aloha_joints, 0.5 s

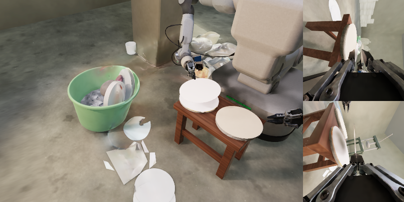R joints -118 18 15 104 -61 15 62, 225 -200 67, 62 79 3, 12 -13 98, 2. L joints 147 -28 -55 -116 -115 21 40, 229 213 70, 58 -77 -24, 19 -16 97, 21. Camera 1022 328 698, -51 -56 -65, -74 67 0
[2.573, -0.495, -0.956, -2.031, -2.005, 0.371, 0.701, 0.21, -2.057, 0.309, 0.263, 1.822, -1.059, 0.264, 1.076, 0.02]

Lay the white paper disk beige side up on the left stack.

[2.327, -0.463, -0.675, -2.009, -2.046, 0.295, 0.761, 0.24, -1.971, 0.146, 0.237, 2.137, -0.174, 0.650, 0.586, 0.00]
